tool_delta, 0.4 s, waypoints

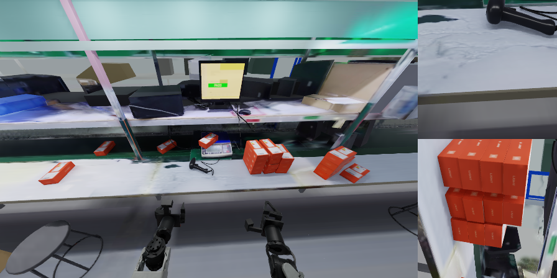R 268 591 259, 19 24 95, 1 -97 24, 80. L -179 624 296, 1 37 93, 100 1 -2, 89. Base. Head 0 36. Camera 809, 0 57 82, 100 0 0

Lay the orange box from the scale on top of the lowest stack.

R525523514477491503500 L500500500500500500500
